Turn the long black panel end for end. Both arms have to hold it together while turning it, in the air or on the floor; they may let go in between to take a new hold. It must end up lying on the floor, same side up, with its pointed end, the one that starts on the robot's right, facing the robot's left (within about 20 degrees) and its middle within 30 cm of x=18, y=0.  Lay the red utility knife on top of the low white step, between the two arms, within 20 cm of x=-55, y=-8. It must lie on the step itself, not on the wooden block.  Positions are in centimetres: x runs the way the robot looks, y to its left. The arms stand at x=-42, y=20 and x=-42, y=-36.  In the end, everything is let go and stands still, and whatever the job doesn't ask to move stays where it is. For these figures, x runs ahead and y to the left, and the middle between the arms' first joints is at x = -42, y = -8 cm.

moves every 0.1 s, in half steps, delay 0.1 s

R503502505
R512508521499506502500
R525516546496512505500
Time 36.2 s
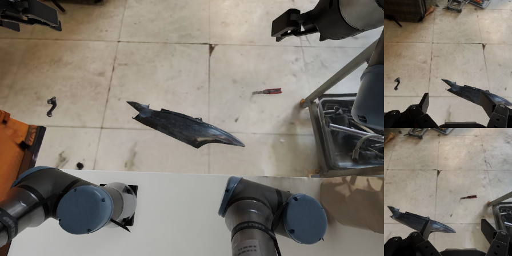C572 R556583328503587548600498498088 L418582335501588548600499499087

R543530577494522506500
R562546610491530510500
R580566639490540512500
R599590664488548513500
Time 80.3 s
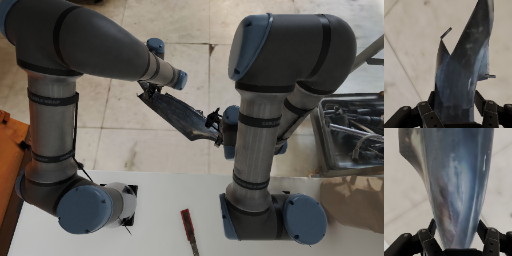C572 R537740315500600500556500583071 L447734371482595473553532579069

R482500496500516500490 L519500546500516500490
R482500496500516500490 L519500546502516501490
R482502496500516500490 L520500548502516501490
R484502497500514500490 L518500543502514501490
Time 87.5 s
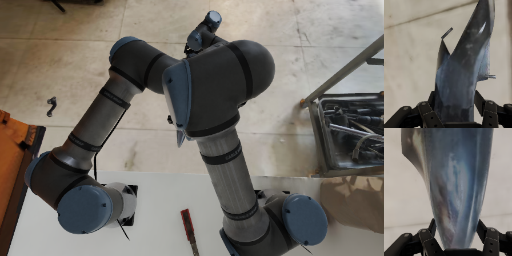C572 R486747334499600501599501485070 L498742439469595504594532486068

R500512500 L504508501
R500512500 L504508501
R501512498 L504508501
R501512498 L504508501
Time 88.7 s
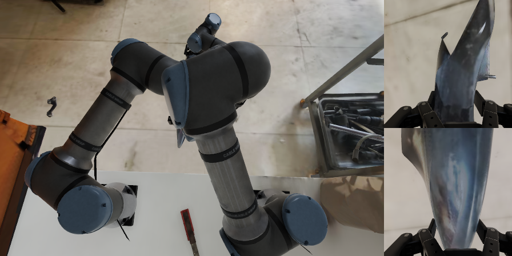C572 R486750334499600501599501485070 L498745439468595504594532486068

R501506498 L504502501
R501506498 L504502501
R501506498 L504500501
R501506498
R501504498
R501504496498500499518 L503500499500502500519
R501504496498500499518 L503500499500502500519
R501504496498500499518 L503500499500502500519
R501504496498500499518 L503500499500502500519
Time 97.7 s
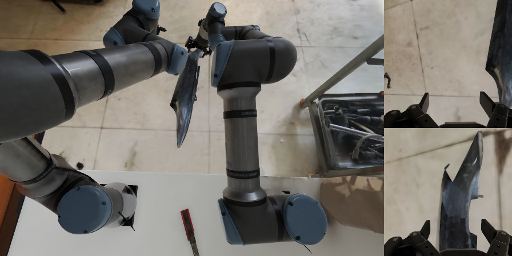C572 R503731438469595504594531486088 L445676376470595505594530485087

L637684439500500479500
L649706415500498475500
L615662428500500479500
L615666409498500479500
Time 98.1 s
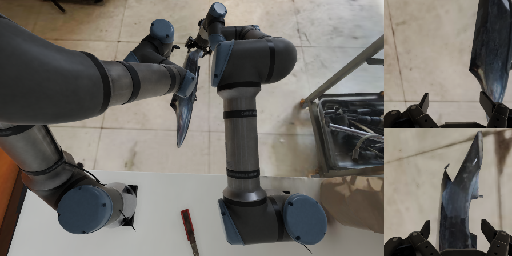C572 R503731438469595504594531486088 L460696370478597505596522486087

L610666392497500478500
L611672369495500475500
L603668354493500475500
L590652350493500477500
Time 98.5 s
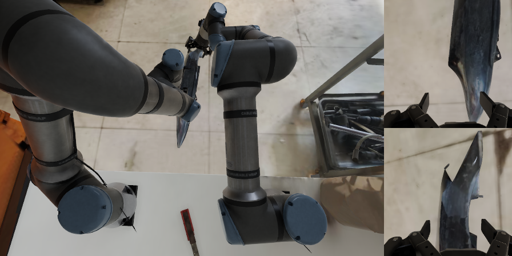C572 R503731438469595504594531486088 L474716358488599505598513486087

L571628357492500479500
L552600376493500483500
L534570406493500487500
L520544437496500492500
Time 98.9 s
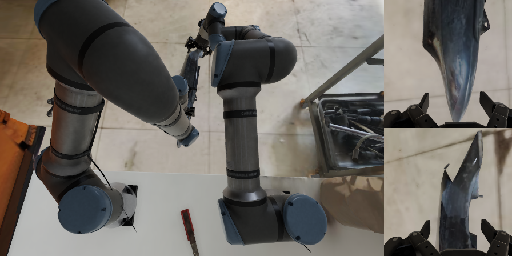C572 R503731438469595504594531486088 L484733342497600502599503486087

L512524464
L504512480
L502506488
L500504494
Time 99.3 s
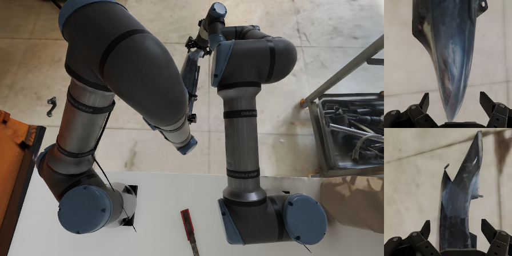C572 R503731438469595504594531486088 L486737336499600500599501486087

L499502496
hold
hold
hold
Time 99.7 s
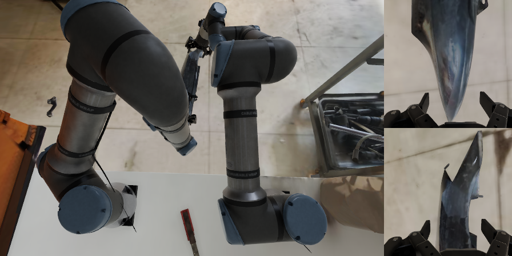C572 R503731438469595504594531486088 L486737335499600500599501485087

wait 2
R496512501 L499510502
R491522501 L497520501
R489530501 L497526501
R487538500 L497530501
R487540500 L497530503
R487538500 L499530504
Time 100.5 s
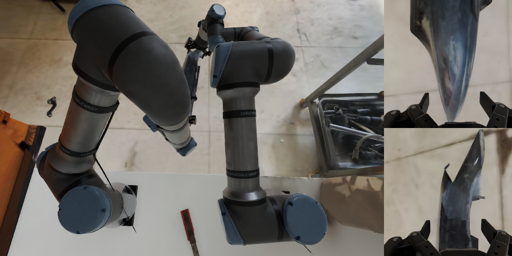C572 R502733438469595505594531486088 L485740335499600500599501486087

R487536500 L499528504
R489534501 L499526502
R489530501 L499526502
R490528499 L499524502
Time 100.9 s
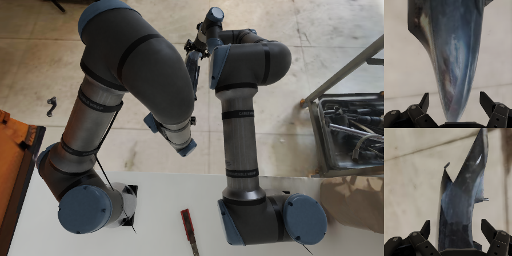C572 R501737438469595505594531486088 L485743335499600500599501486087

R492526499 L499522502
R492526499 L501520503
R492524499 L501518503
R494520500 L501516503
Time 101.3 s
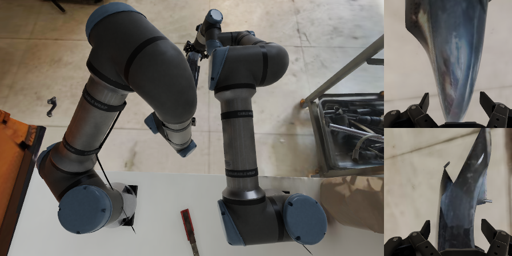C572 R500740439469595505594531486088 L485746335499600500599501486087

R494518498 L501514503
R494518498 L501512503
R494516498 L501512503
R494516498 L499510502
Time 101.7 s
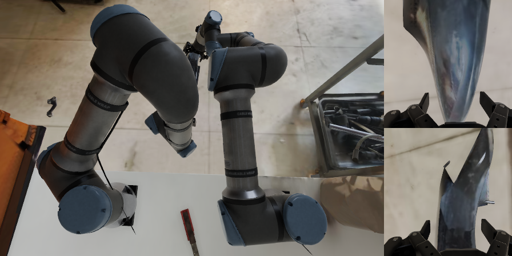C572 R499741439469595505594531486088 L485748335499600500599501485087

R494516498 L499510502
R496514499 L499510502
R496514499 L501508503
R496514499 L501508503
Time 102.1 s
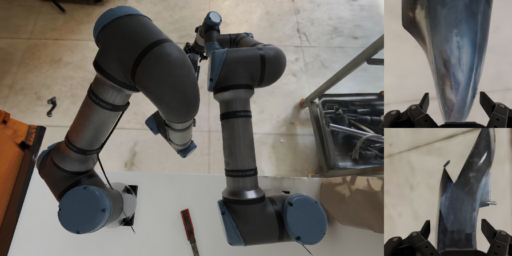C572 R499742439469595505594531486088 L485749335499600500599501486087

R496514499 L501508503
R494514498 L501508503
R494514498 L501508503
R494514498 L501508503
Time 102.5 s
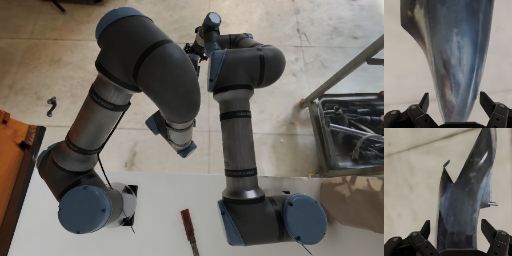C572 R499743439469595505594531486088 L485750335499600500599501486087

R496514499 L499508502
R496514499 L499508502
R496512499 L499506502
R496510499 L501504503
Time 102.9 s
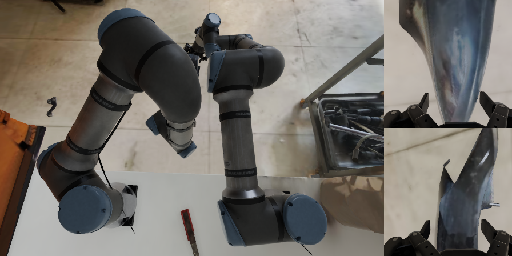C572 R498744439469595505594531486088 L485751335499600500599501485087

R497508497 L501504503
R499506497
R499506497
R499504497
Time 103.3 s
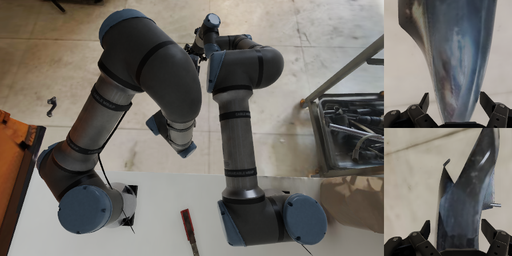C572 R498745439469595505594531486088 L485752335499600500599501485087

hold
hold
hold
hold
R500498500500500500460 L501498498498500499460
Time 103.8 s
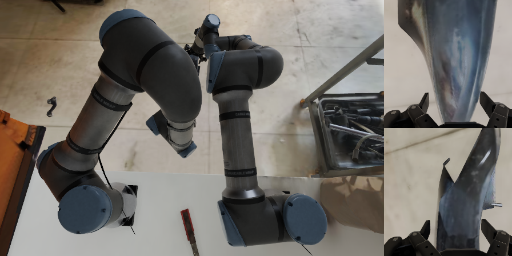C572 R498746439469595504594531486088 L485752336499600500599501485087

R500498500500500500460 L501498498498500499460
R500498500500500500460 L501498498498500499460
hold
R500498500500500500460 L502498501500500500460
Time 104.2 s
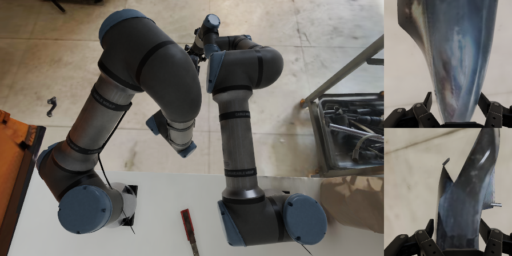C572 R498746439469595504594531486074 L485752335499600500599500485075

R500498500500500500460 L501498503500500500460
R500498500500500500460 L501498503500500500460
R500498500500500500460 L501498503500500500460
hold
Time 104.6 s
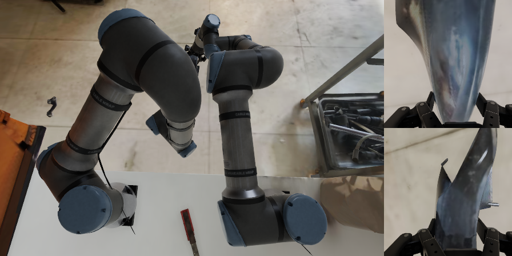C572 R498746439469595504594531486071 L485752335499600499599500485071

hold
hold
R500482500 L499482502
R500464500 L499466502
R504450499500502500490 L495450503502502501490
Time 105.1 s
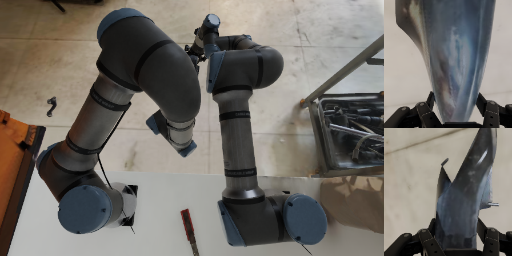C572 R498745439469595505594531486071 L485751335499600499599500486071

R507440498500504500490 L491440501502506501490
R523440495500514500490 L475442505502514501490
R538444493500522500490 L460446506500522500490
R545460489500526500490 L453460510500526500490
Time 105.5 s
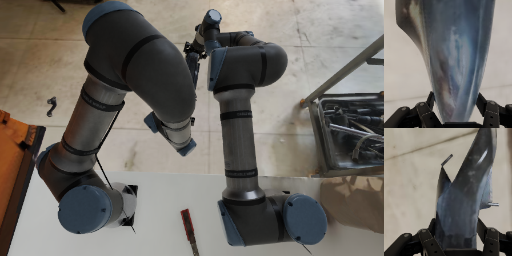C572 R499739439470595505594531484071 L484744335499600499599501483071

R548472488500528500490 L450474511500528500490
R549484486500528500490 L450486513500528500490
R547492485500528500490 L451492514500528500490
R545496485500526500490 L451496514501526498490
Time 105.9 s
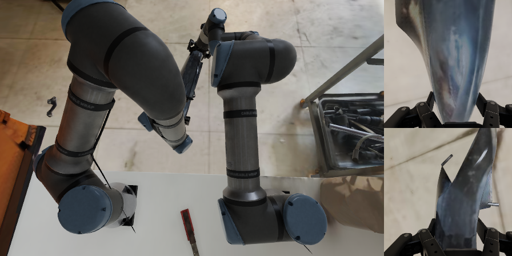C572 R505735437471595509591531473071 L478741336499600499596501472071

R545498483500526500490 L453498516503526499490
R544498480500526500490 L455498517503526499490
R544498480500526500490 L454498519503526499490
R545498479499526502490 L453500521502526501490
